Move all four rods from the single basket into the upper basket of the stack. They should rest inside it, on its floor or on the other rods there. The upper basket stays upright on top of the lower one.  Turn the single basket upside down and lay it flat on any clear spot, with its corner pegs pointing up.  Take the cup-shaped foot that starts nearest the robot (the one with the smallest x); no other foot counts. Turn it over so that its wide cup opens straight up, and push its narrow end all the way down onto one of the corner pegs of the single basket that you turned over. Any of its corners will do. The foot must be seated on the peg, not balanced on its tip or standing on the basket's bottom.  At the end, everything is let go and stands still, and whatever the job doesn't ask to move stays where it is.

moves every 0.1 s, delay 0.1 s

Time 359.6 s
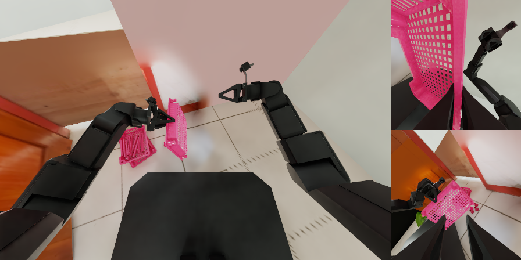C559 R522577342404526512527565571032e598583267 L480588317595530504530405505010e395583248

R489504500497496504500e500496510 L529489491501503490492
R493506501497497501500 L521491493501502492492
R496503501498497502500 L517492494502502493492
R496503501499497502500 L519492493501503493492
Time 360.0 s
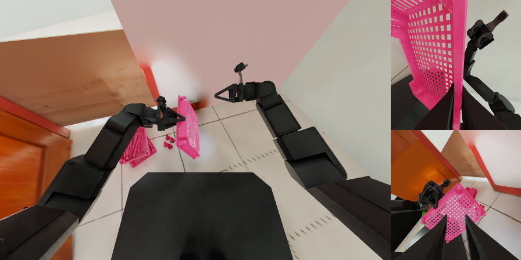C559 R518577341403522506520568571032e597582269 L489584316598519502519402502010e402587250

R496503501499498502500 L517495493500503494492
R494503500498498502500e502496507 L512496495500502495492
R493502500498498502500e502495507 L509497496500501496492e511510497
R496504500499498500500 L508497496500501496492e511509496
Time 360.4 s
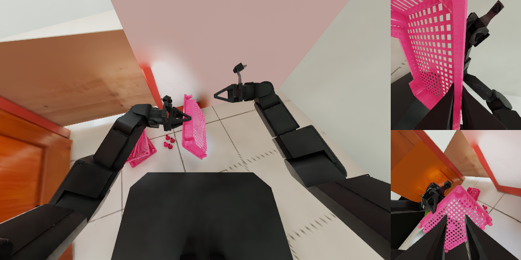C559 R515577340402520502515569571032e596582271 L495582315599514500514401501010e406590250

R500503502499499501500 L508498496500500496492
R500504502 L506499497500500497492
R499503502499499501500 L505499498500500497492
R499502501e504495505 L504499498
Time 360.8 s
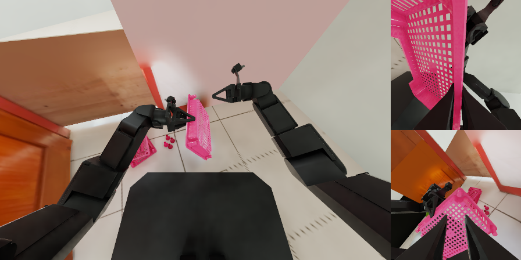C559 R516577341402518501514569571032e596581272 L498581314600510498510400500010e409592250

R500503502e504495505 L501500498
R501504501 L499501498
R505504503 L499502498
R503503502 L499502498
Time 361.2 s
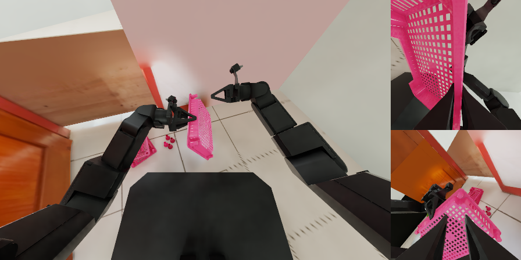C559 R514578341402517500513570570032e597580273 L499580314600509498509400500010e410592250

R502502501 L499502498
hold
hold
hold
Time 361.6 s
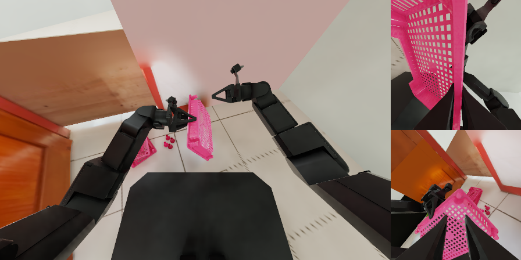C559 R515578341402518501513570570032e597579274 L499581313600509499509400501010e410593249

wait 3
R493501502500500494500
R487500505500500488500
R482495504501499485500
R479489502502498486500
R474494499503497489500
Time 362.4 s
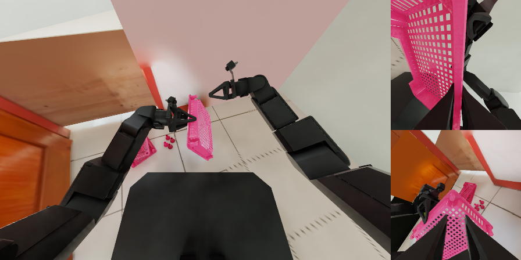C559 R512579345407537502528569567032e596576278 L499581313600509499509400501010e410593249

R471498497503497492500
R471502496501497495500e488496514
R475499494501497498500e491497511
R481499496
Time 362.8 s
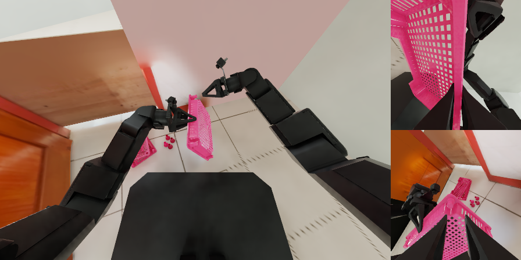C559 R505580345411546501534565568032e594573283 L499581313600509499509400501010e410593249

R483500496
R481502495
R485501495
R487502496
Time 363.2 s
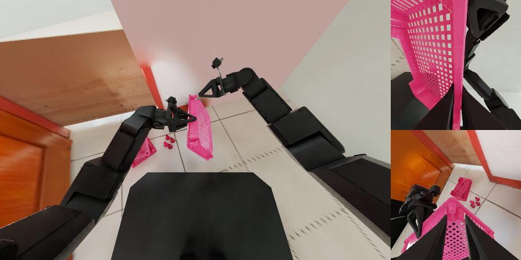C559 R502580345411545501534565568032e593573284 L499581313600509499509400501010e410593249

R487503496
R484504496
R485504496
R488504497500499500494
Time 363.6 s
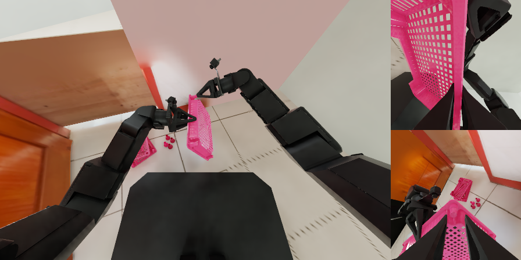C559 R500580345411545501533564569032e592573285 L499581313600509499509400501010e410593249

R491504498500499500494
R491503498500499500494
R491502498
R491501497
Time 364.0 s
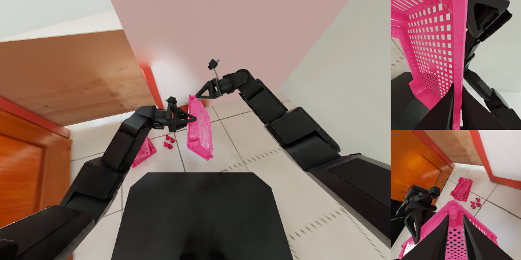C559 R500581345411546501534564569024e591573285 L499581313600509499509400501010e410593249

R492501498
R492501497
R494501498
R497502499500500500476
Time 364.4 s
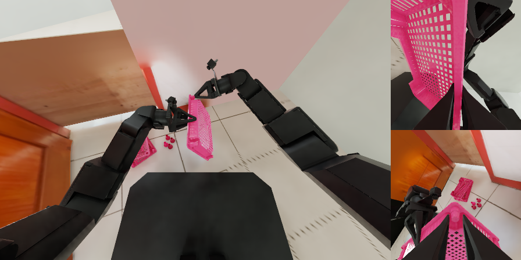C559 R498581345411546500533564569024e590574285 L499581313600509499509400501010e410593249

R499502499500500500476
R499502499500500500488
R499502499500500500489
R499502499500500500489
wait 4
L500501500501500500532
L500501500501500500532
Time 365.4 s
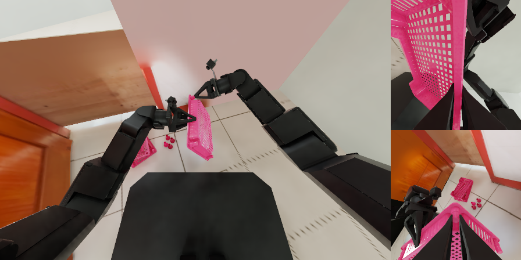C559 R498581345411546501534564569011e590574285 L499581314600508499508400501014e410593249

L500501500500500500526
L500503501499500500506
L500503501
L500503501
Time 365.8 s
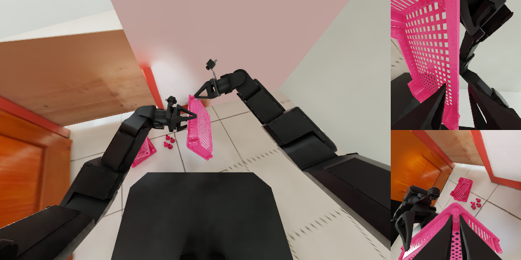C559 R498581345411546501534564569011e590574285 L499580313600508499508400500039e409592249

L499503501
R510501499500499499490 L485502501
R519501499501499498490 L470501501
R527501500501499497490 L458501502500499502500
R525501502 L468505502499498503500
R521511502502500495490 L474514503497497506500
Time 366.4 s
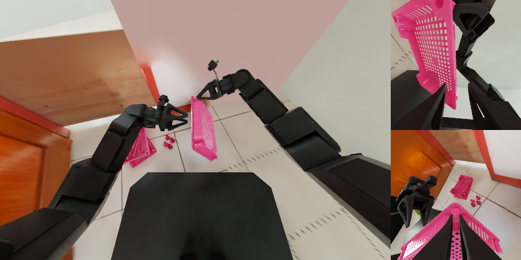C559 R503583344413549499534563570011e592573285 L488579314600510499510400499039e403589247

R516521499503497493490 L473523503496497510500
R518527500502498491490 L470526504495496511500
R521535501501499489490 L474532507495494515500
R523539501502498487490e512492501 L483537507494494517500
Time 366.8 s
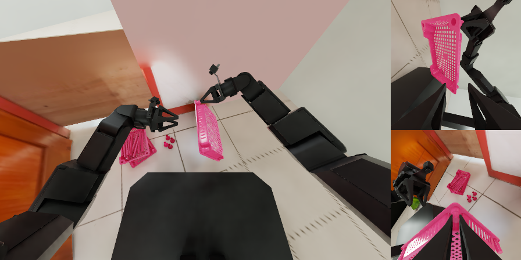C559 R505589342417556496534556575011e594572284 L479586316597523503523403504039e398586245

R519530501500499491490e511491502 L489527503495496511500
R520531503501499490490 L489528503496496512500
R520530505504497489490 L487534506495495516500
R517524505502499491490 L490526503496497512500
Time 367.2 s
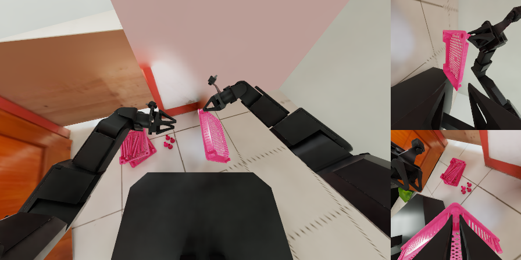C559 R509601340425566493536549579011e596570285 L476598317591541507540409513039e395583246

R518526503501499490490 L489525506497497512505
R520531503503497488490 L487533508495495516505
R517525503502499491490 L489525505496497511500
R516525504502499491490 L489525505497496512500
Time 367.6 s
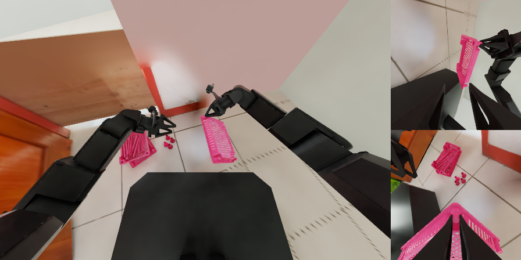C559 R512611339434575492539543582011e595570285 L473607318583555509553417519043e394582248

R517530502503497489490 L485533507495494516500
R515524502501499492490 L490524504496497511500
R514524503501499492490 L489525506497497512500
R515530502503497489490 L485533507496495516500
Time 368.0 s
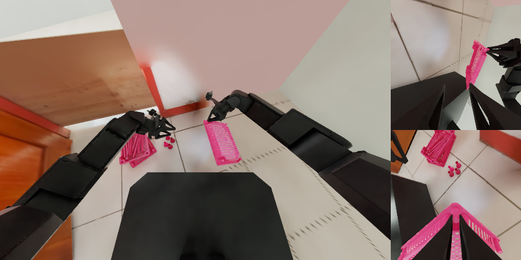C559 R516620339443582492539535585011e595570286 L469616320571569511565429526043e394581251

R512525501501498492490 L490525504496497511500
R508522500501497493490 L491525505496496511500
R509528501503496490490 L488532507495495516500
R508523501502498492490 L494524506496497511500
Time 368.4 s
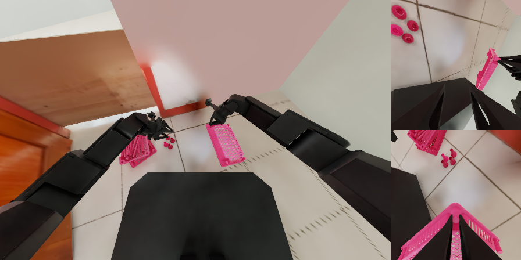C559 R520631338455589493539527588011e593570287 L463627322555583511576445535043e395580255

R507522501502498493490 L499525505496497510500e514508512
R510528501503496490490 L494532506495495514500e517510514
R508523499501497492490 L500525503495497508500
R507522500501497492490 L498526504496497510505
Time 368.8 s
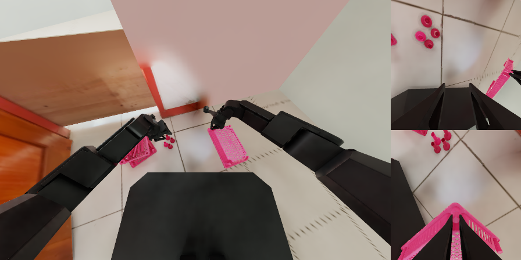C559 R522640337465593493537521590011e590570288 L461637324541591509581459541043e399581260

R510527502503496490490 L490532506495495515505
R509522501502498492490 L496525505496497511500
R508522500501498492490 L499526505496497510500
R510528501503497490490 L492532506495495515500
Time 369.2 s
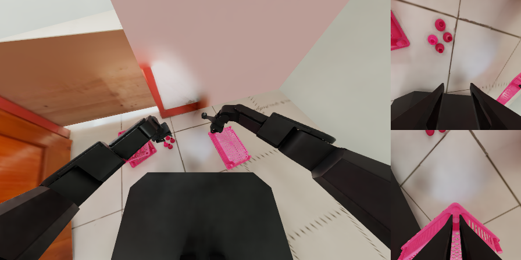C559 R525648337475597495534514593011e587571290 L457645325525597507584475547047e404582265

R508523500501498492490 L495527505496497511500
R506519499501498493490 L500527504497498508500
R510521501502498492490 L493534503496497510500
R511525500502497491490 L493539503495496512500
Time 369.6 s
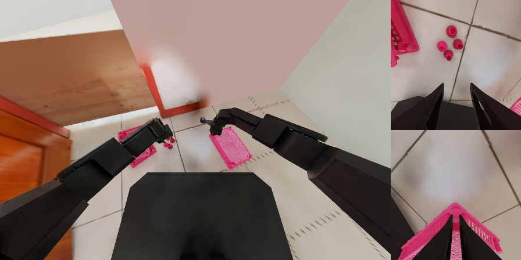C559 R527656336486599497531507595011e583572291 L454656327510599503584490553047e410584270

R507516500500499494490 L498525502497498507500
R506512501500500495490 L501520501498499503500
R507512502501499496490 L497520502
R508513502501499495490 L499522500499499502500
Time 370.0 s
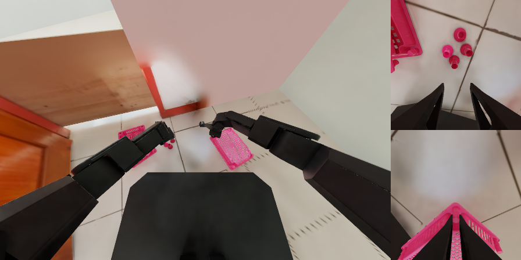C559 R528662336492600498528504596011e579573292 L453665328503600501584497554047e416585272

R507510502501499495490 L503518499
R506508502501499496490 L502515499498499501500
R505506502 L501513500
R506506503501500497490 L502512500
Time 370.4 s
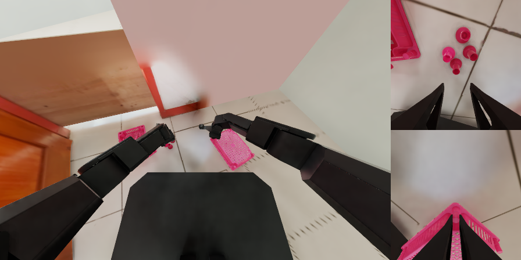C559 R528665335496600498527503596011e577573292 L452670327501600500584500554047e419587273

R506506503501500497490 L503509502
R505507502 L503509502
R505506502501500497490 L502509502500499501500
R506505502501500497490 L503507502
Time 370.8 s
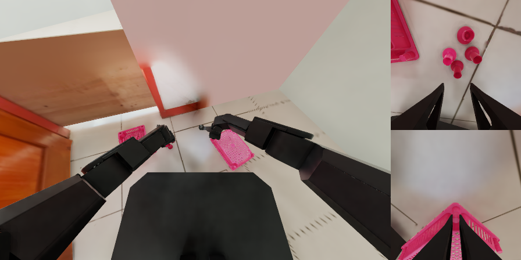C559 R529666335498600499526501596011e576573293 L452673327500600500584500554047e421587273

R504503502 L504504502
R504503502 L504501503
R504502502 L503500503
R504502502 L503500503
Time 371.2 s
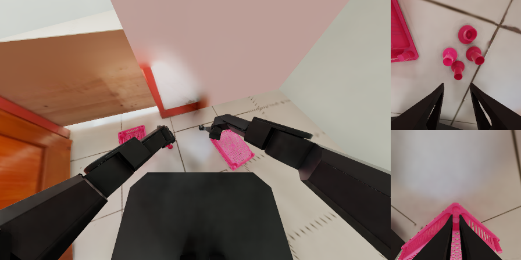C559 R529667335499600499526501597011e575573293 L452674327499600499584501555047e422588274

R503502501 L503501503
R503502501 L503501503
R502501501 L503501502
R502501501 L501502500
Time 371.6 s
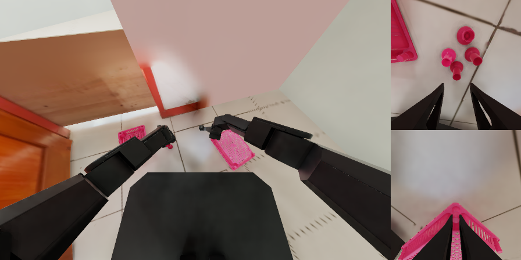C559 R530667335499600500526501597011e575573293 L453674328500600500584500555047e422587274

R501501501 L500502500
R501501501 L499502500
hold
hold
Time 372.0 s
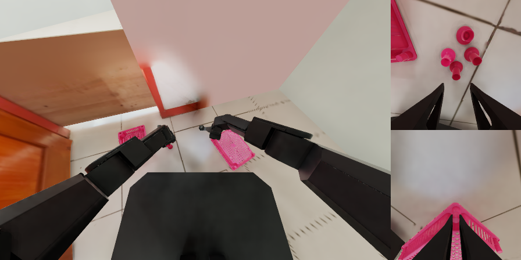C559 R530667335500600500526500597011e574573293 L453674328500600500584501555047e423587274

R501501501
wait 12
R500514500 L500504500
R500526500 L499506502
R500522497 L499505501
R497520496 L499506501
R497521498 L500509501
